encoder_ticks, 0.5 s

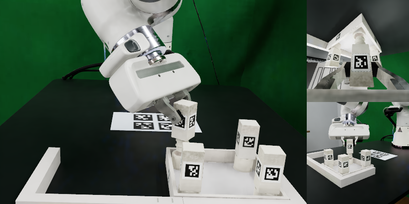R joints -20 22 14 -133 95 147 -102, 529 1 105, 45 55 -71, -77 64 1, 30. Camera 1087 -109 289, -95 10 -28, 9 99 5
1825,2300,2208,536,3133,3722,891,30

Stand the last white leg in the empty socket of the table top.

1826,2325,2207,548,3148,3723,865,25
